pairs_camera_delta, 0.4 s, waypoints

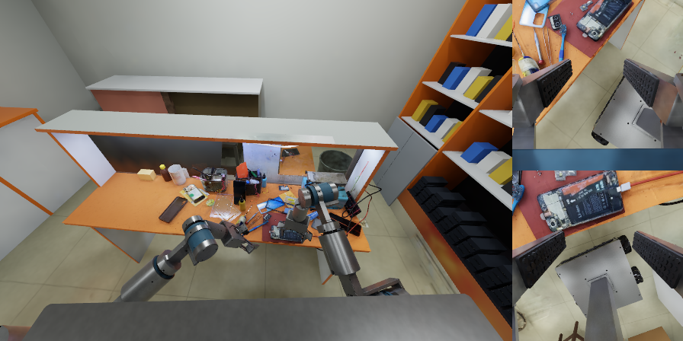R 165 306 794, 6 63 77, 91 28 -30, 82. L -18 303 762, 43 43 79, 55 57 -61, 66. Base. Camera 876, -1 -73 -68

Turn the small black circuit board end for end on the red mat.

R: grip=+1 | L: position x=+0 y=+0 z=+0 rotation rx=+0.0 ry=+0.0 rz=+0.0 grip=+2 | base forward=+20 left=+2 turn_left=+0.0
